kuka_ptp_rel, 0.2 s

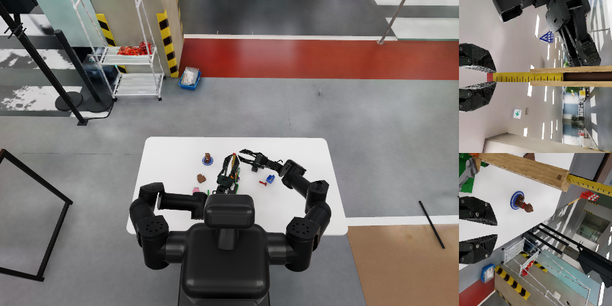R joints -58 -35 89 -54 -35 -30 16, 615 -64 123, 52 79 -32, 81 -35 47, 17. L joints -58 31 -106 -100 -147 29 -74, 499 -25 286, 92 -29 26, 30 96 1, 15. Camera -189 -4 1384, 54 0 -84, 1 -100 1

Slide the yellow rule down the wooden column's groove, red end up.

R: GRIP(16.1)
L: PTP_REL {A1 0.53, A2 -0.36, A3 -0.07, A4 1.06, A5 -0.32, A6 0.63, A7 0.10}
L: GRIP(0.0)
